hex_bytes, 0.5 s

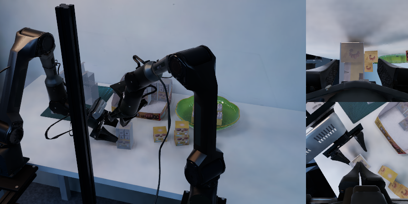R -101 703 1029, -25 91 32, 77 -1 64, 0. L -127 756 1043, 87 46 -16, 18 -1 98, 71. Camera 803, 0 52 86, 100 0 0

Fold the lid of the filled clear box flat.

8818476D37BF7ED8A472B88986257B6037FF618471
